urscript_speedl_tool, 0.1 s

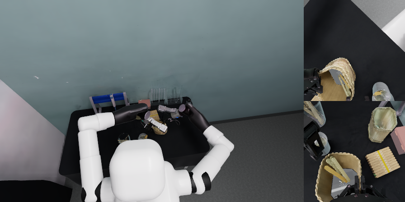R 59 1044 626, -65 74 16, 13 -10 99, 3. L -10 1013 537, 24 97 10, -53 22 -82, 31. Camera 1213, -1 79 62, 100 1 0

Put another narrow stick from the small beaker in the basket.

speedl(in_tool([0.000, 0.000, 0.000, 0.00, 0.00, 0.00]), a=5) # right
rq_move(255) # right
speedl(in_tool([-0.002, 0.051, 0.013, -0.24, -0.19, 0.71]), a=5) # left
rq_move(140) # left
